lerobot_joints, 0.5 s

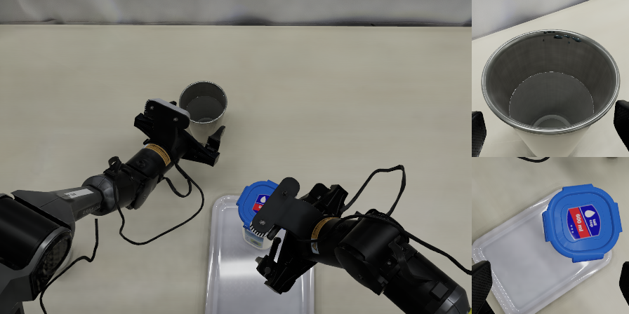R joints 44 70 -57 2 55 -11, 202 -83 238, 27 35 -90, 82 -57 3, 98. L joints -26 115 -53 3 -30 -3, 447 72 96, 77 -39 -50, -45 -89 0, 98. Camera 16 -19 994, 37 1 -93, 3 -100 0
{"right_j1.pos": 44.4, "right_j2.pos": 70.3, "right_j3.pos": -57.5, "right_j4.pos": 1.5, "right_j5.pos": 55.3, "right_j6.pos": -11.2, "right_grip.pos": 99, "left_j1.pos": -26.2, "left_j2.pos": 115.3, "left_j3.pos": -52.9, "left_j4.pos": 3.5, "left_j5.pos": -29.9, "left_j6.pos": -3.3, "left_grip.pos": 99}

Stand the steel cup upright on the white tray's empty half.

{"right_j1.pos": 49.5, "right_j2.pos": 64.7, "right_j3.pos": -53.3, "right_j4.pos": -2.9, "right_j5.pos": 49.5, "right_j6.pos": 0.7, "right_grip.pos": 100, "left_j1.pos": -26.1, "left_j2.pos": 119.3, "left_j3.pos": -56.1, "left_j4.pos": 3.0, "left_j5.pos": -32.4, "left_j6.pos": -2.7, "left_grip.pos": 100}
